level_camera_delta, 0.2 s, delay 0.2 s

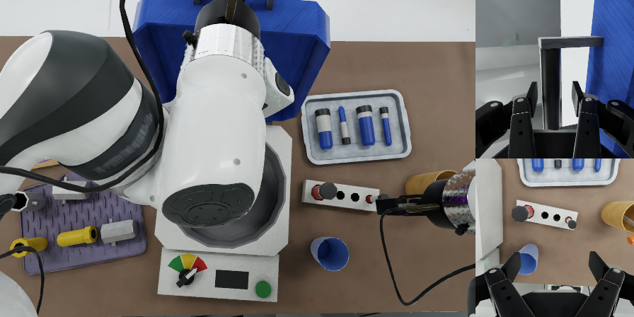R 327 581 4, 0 100 0, 100 0 7, 88. L 3 373 312, 6 39 92, -3 92 -39, 42. Camera 851, 2 99 16, 100 -2 0

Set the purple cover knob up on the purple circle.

R500500500500500500500 L496494481500500500501
